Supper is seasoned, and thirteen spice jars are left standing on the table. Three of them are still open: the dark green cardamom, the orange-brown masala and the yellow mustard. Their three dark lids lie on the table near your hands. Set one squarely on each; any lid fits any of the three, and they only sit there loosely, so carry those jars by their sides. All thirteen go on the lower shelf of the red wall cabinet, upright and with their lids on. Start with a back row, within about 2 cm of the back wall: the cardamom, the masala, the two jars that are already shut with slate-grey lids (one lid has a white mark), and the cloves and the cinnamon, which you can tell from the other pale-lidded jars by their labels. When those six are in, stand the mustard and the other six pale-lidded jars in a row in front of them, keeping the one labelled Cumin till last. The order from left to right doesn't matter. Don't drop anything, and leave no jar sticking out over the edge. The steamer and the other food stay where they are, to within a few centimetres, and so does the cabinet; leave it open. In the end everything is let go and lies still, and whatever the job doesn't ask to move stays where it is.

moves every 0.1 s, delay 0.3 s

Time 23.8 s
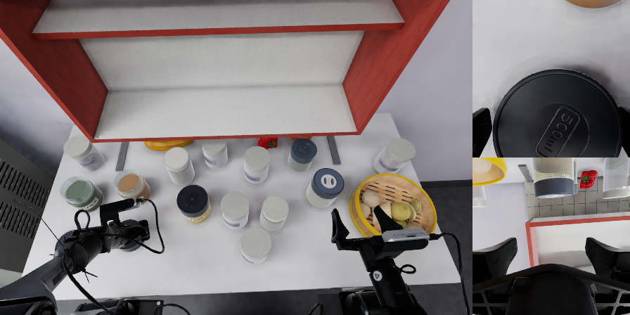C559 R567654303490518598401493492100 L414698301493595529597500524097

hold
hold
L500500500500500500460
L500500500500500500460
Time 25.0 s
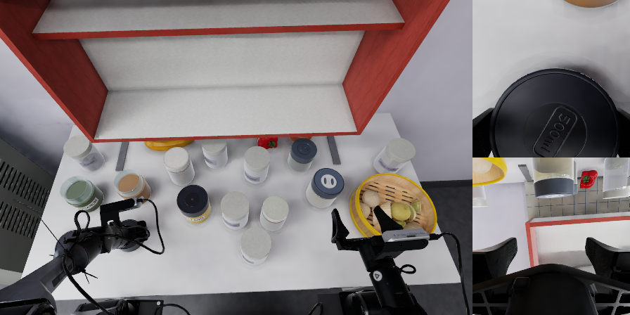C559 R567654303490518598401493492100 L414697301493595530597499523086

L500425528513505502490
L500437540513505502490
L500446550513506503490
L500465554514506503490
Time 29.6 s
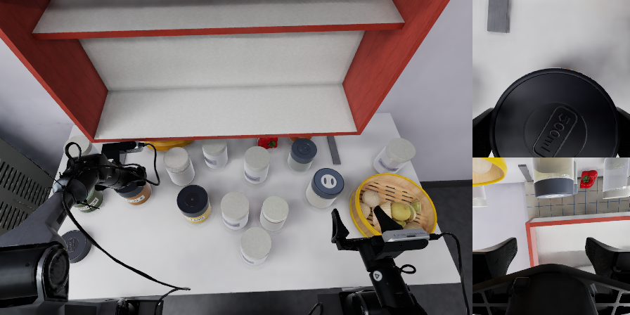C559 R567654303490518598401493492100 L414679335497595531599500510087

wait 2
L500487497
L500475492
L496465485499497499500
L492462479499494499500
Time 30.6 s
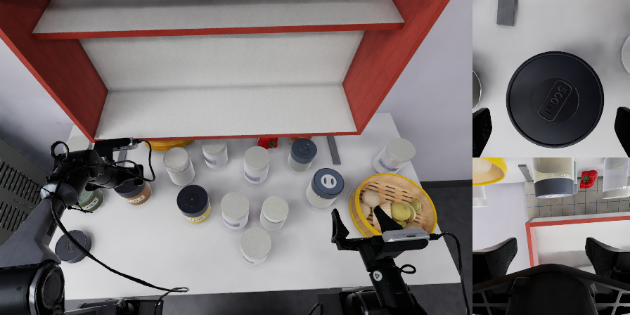C559 R567654303490518598401493492100 L414669330497596529599499513098

L442504435490455494500
L442513434490454494500
L448523442492459496500
L455529450494464497500
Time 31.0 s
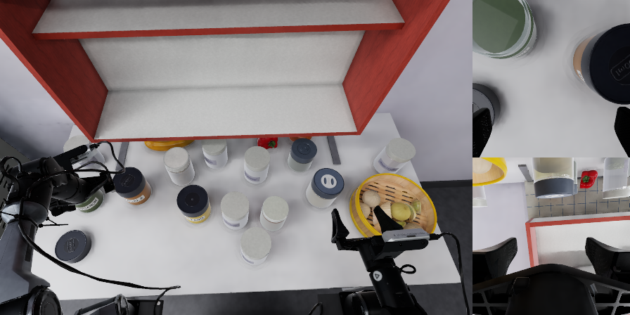C559 R567654303490518598401493492100 L398663313493598520586496551098

L468538468496475498500
L477545483498484500500
L487533493499493501500
L494518497500497501500
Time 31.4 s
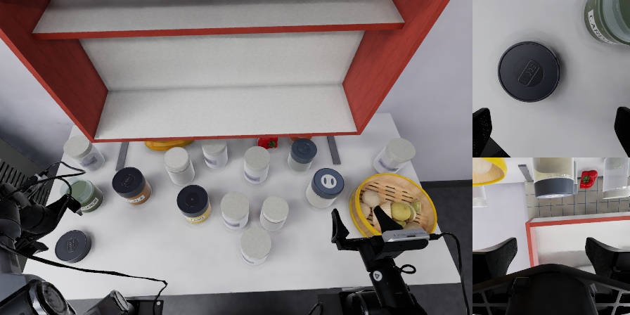C559 R567654303490518598401493492100 L382670295492599507554498584098

L497506498
L498504498
L499504498
L499504498
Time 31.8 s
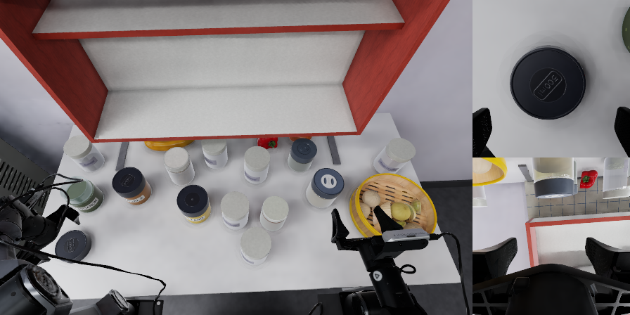C559 R567654303490518598401493492100 L378678292492600505547500588098

L499503498
L499502498
hold
hold
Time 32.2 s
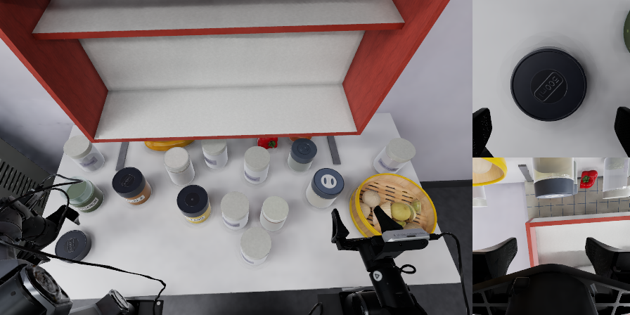C559 R567654303490518598401493492100 L378679292491600505546500589098

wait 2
L498517501
L496534501
L494544502
L494544503
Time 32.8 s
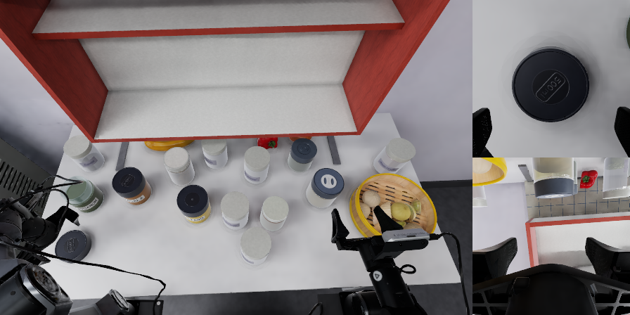C559 R567654303490518598401493492100 L378680291491600505546500589098

L494533503
L495524503
L497513503
L499506502
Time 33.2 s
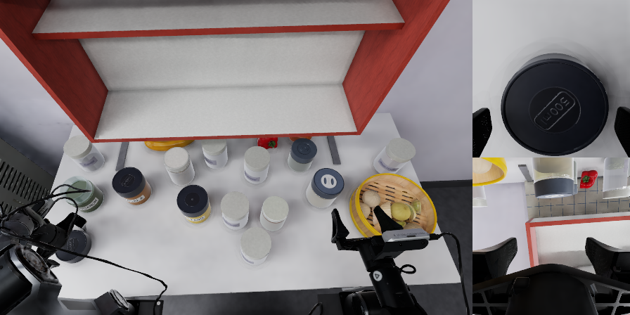C559 R567654303490518598401493492100 L377692291492600504545500589098

hold
hold
hold
L501500501501500499494
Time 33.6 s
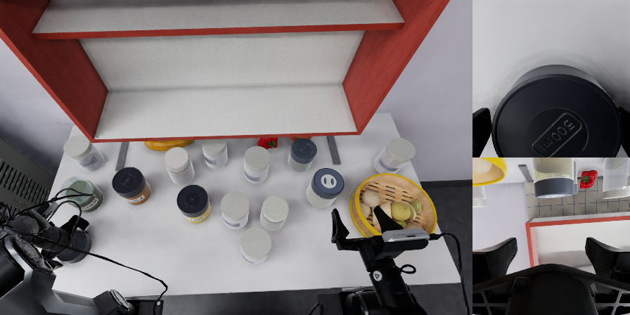C559 R567654303490518598401493492100 L375698291491599504546500589098

L501500501501500499494
hold
hold
hold
hold
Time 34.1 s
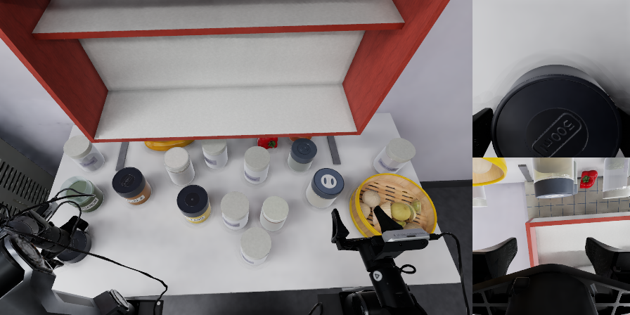C559 R567654303490518598401493492100 L375698292491600505546500589093

L500500500500500500460
L500500500500500500460
L500500500500500500460
L500500500500500500460
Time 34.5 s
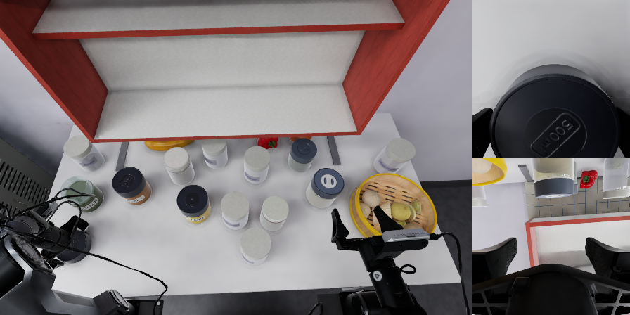C559 R567654303490518598401493492100 L376698292492600505546499589089

L500500500500500500460
L500486501500500501490
L501472501501500502490
L503448509504502505490
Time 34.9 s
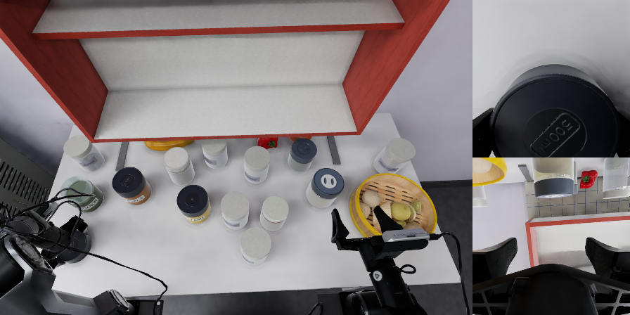C559 R567654303490518598401493492100 L376698292492600505546499589085

L505429517507504508490
L507423529509507510490
L509424537508510511490
L510436550508512512490
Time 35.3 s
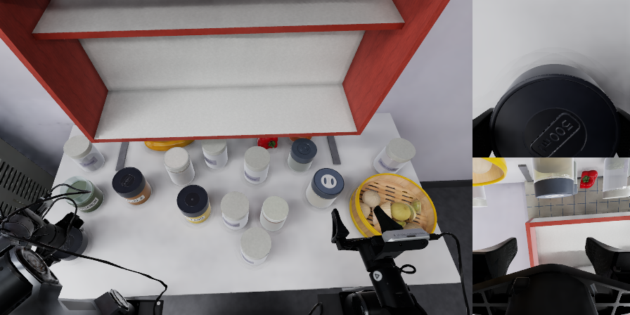C559 R567654303490518598401493492100 L376692292490599507546498589085

L509445559508513513490
L508465559508513514490
L506481555507511514490
L503503540506508511490
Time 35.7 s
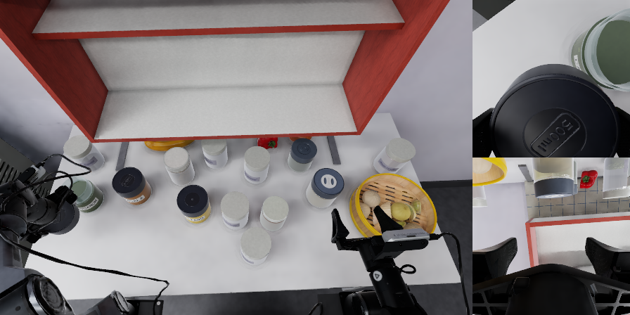C559 R567654303490518598401493492100 L378667307479596520557495582085

L499515529506506510490
L498512517505503506490
L499506509502502504490
L500499505
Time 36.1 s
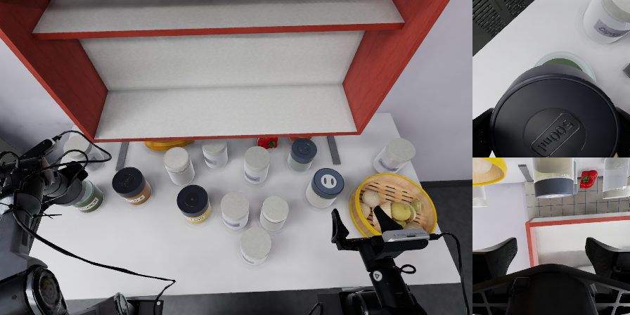C559 R567654303490518598401493492100 L380664323470591529567498574085

L500497503
L500497503
L500497503
L500497503
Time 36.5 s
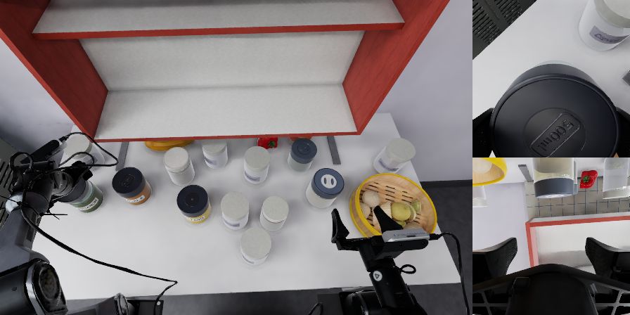C559 R567654303490518598401493492100 L379667325468589531568499573085

L500498502
L500498502
L500498501
hold
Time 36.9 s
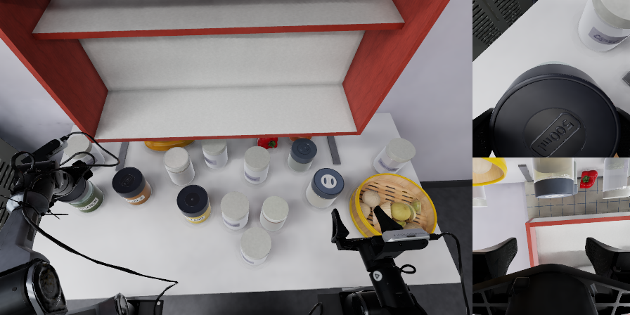C559 R567654303490518598401493492100 L379666325467589531569500573085

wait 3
L499503501
L498508502
L498513502
L499518500
L498516499
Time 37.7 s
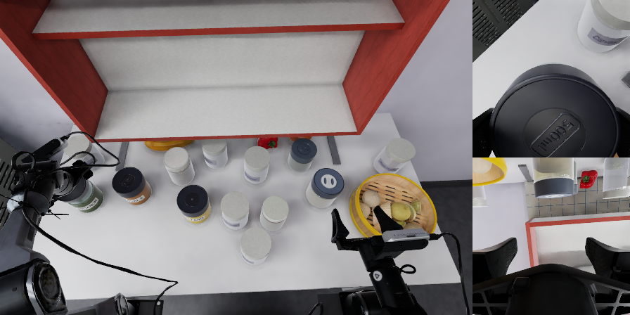C559 R567654303490518598401493492100 L379666326467589532569500573085

L496511501
L495507502
L494505503498500498490
L494506504493500493490
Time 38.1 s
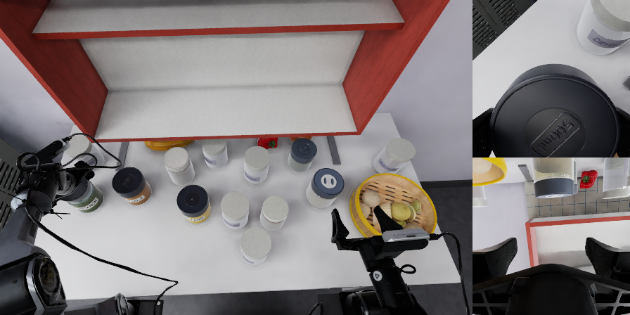C559 R567654303490518598401493492100 L378670327466588533569499572085

L494509503488500488490
L496515500483499483490
L498518499480500480490
L500519497483500482490
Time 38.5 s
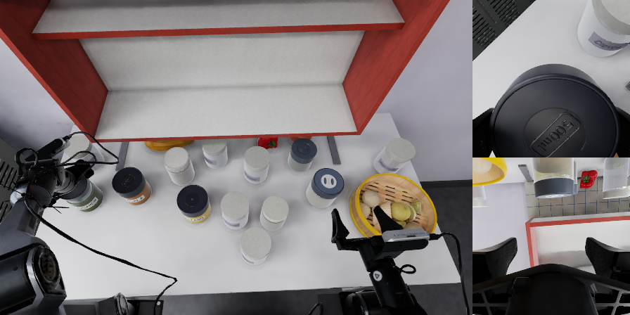C559 R567654303490518598401493492100 L377671329468589531569500572085

L502517496486500485490
L503513495492500491490
L504509495495500494490
L503505495497500496490
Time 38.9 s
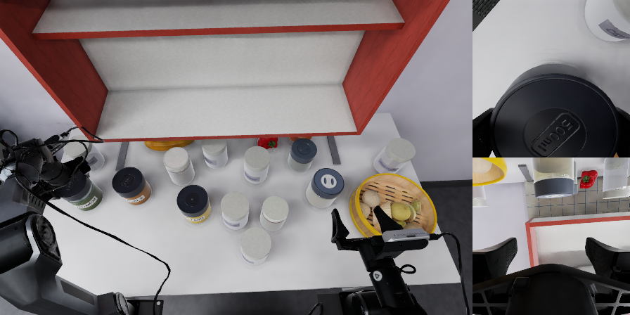C559 R567654303490518598401493492100 L375676330486598513569500572085

L503503495498500497490
L502502495
L502502496
L502502495498499497490
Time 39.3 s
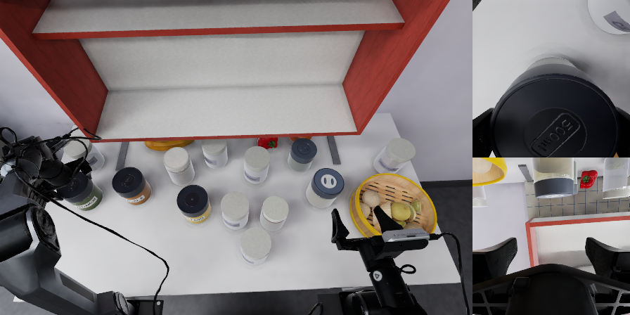C559 R567654303490518598401493492100 L375678330490599509569500572085

L502502496
L502501497
L501501499
hold
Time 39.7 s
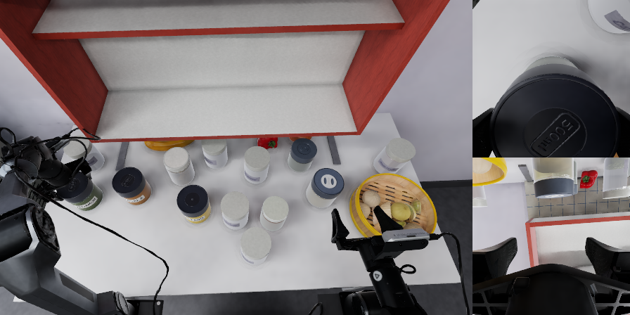C559 R567654303490518598401493492100 L375678330491599509569500572085

hold
hold
hold
hold
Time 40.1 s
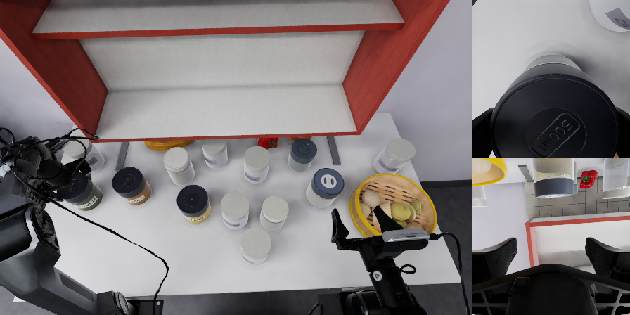C559 R567654303490518598401493492100 L376678330492599508569499573085

hold
R499499508499500502500 L501501499500500500515
R497499516498500503500 L501501499500500500515
R496497524497499505500 L502490498500500500513
R495494528498499506500 L502478498
R495492530497501505500 L503472495504502503500
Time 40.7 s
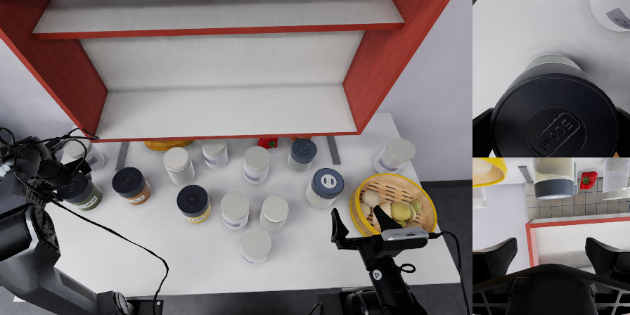C559 R567655304490520597401493492100 L376678330492599508569499573092

R495492530497502504500 L504467495509503506500
R497494531495501503500 L505474491515505510500
R497495522497502501500 L503486493512504508500
R497494513500503499500 L500493499509503506500
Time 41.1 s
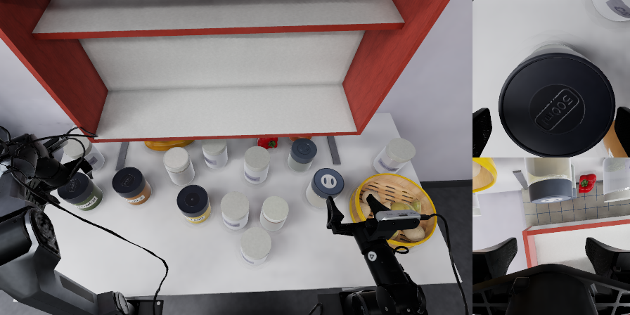C559 R565655312489526596401488492100 L377674327493600507569500572098

R497496504500505498500 L497495505506502504500
R496498511496508496500 L501493499511504508500
R494503520490514493500 L504494492518506513500
R495509527483521489500 L507495488524508516500
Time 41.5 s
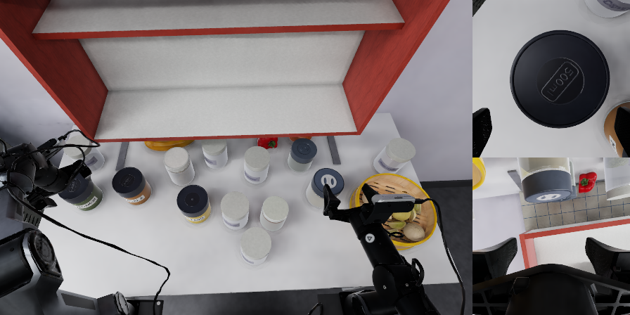C559 R564654318489529595401485493100 L379670324488598515571498570098

R500524524481522488500 L507497488526508519500
R504534516484519489500 L506499489527509520500
R504524507493510494500 L506499490528508520500
R501510504498504497500 L506499491527509521500
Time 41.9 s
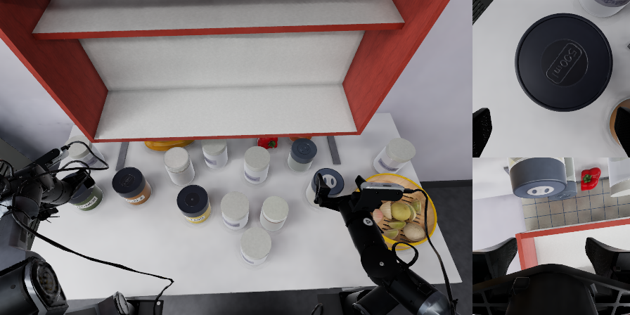C559 R560654325499536593401488503100 L382671319479593530575495566098

R499500503 L506498493526508520500
R499498502 L506497494526507519500
R499498502 L506497497523506518500
R498499502 L505496499521506517500
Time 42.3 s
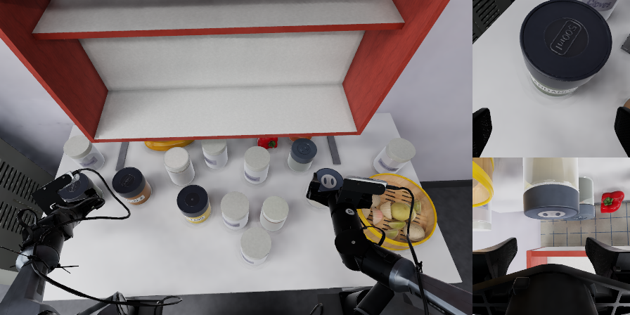C559 R561662327514545588402497517100 L384674313468580551580495560098

R499499502 L502495502518505515500
L500497504517504512500
L498499511513504509500
L496499517510503507500
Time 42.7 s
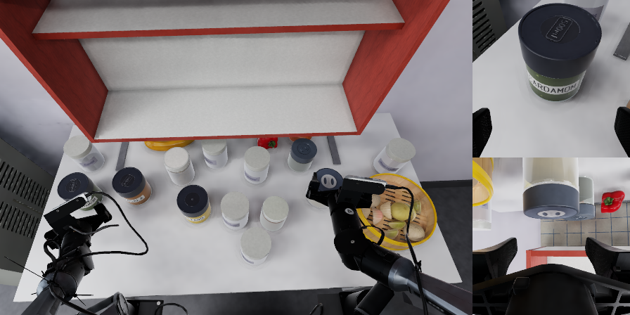C559 R561662328514545588402498517100 L387677309458559569584498553098

L497496515507502504500
L499494509505502503500
L500491507505502502500
L500491506505502502500
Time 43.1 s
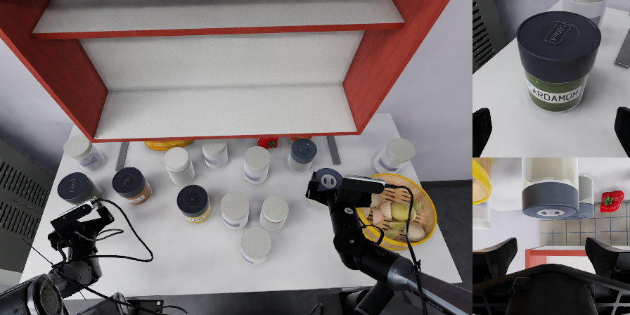C559 R561661328514545588401499517100 L386680311455549575586500551098

L501491506505502502500
L501491506504501502500
L501493504503501501500
L501496503
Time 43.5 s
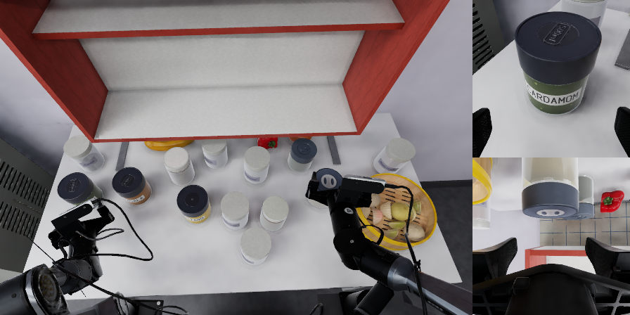C559 R561661328514545588401499517100 L385680312455548576586500551098

L500496502
L500496502
L500497502
L500498501
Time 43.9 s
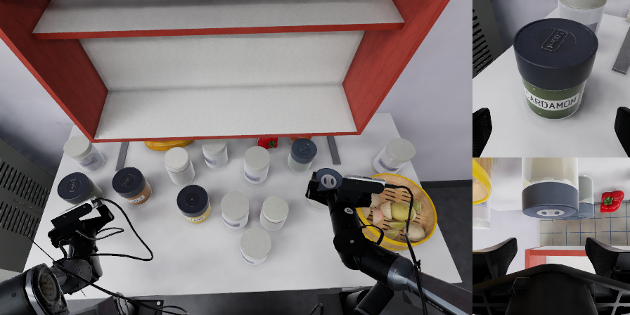C559 R561661328514545588401499517100 L385679313455546577586500550098

hold
hold
hold
hold
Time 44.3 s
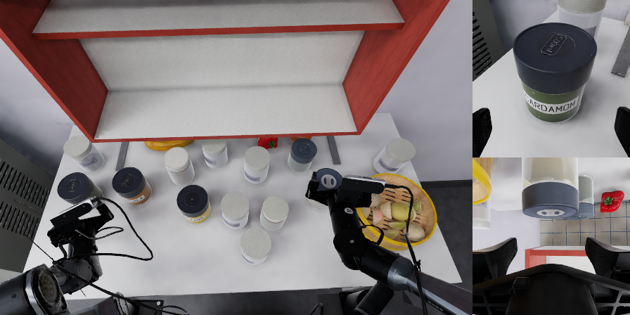C559 R561661328514545588401499517100 L385678313455545577586499550098

hold
R500515504 L494507512
R501529508 L487513525
R502542510 L481518536
R504549510 L478519540
R505542509 L480519536
R504535508 L483518531501500500500
R504524506 L488515522
